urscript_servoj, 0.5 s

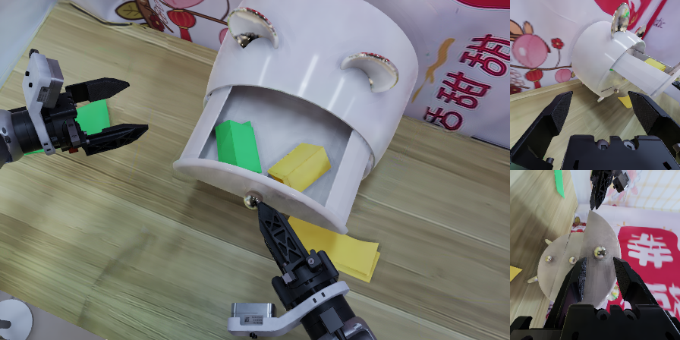R joints -50 -46 79 -52 -55 49 16, 235 55 207, 61 78 -11, 1 12 99, 38. L joints -14 83 -21 25 -87 1 -62, 311 269 174, 70 -69 -20, -63 -72 30, 82. Camera 110 16 711, 32 13 -94, 39 -92 0
servoj([-0.8799, -0.8081, 1.3842, -0.9139, -0.9532, 0.8546, 0.2831]) # right
rq_move(138) # right
servoj([-0.2436, 1.4467, -0.3666, 0.4339, -1.5164, 0.0140, -1.0783]) # left
rq_move(2) # left

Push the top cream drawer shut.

servoj([-0.8621, -0.7811, 1.4239, -0.9247, -1.0411, 0.9109, 0.3156]) # right
rq_move(139) # right
rq_move(1) # left
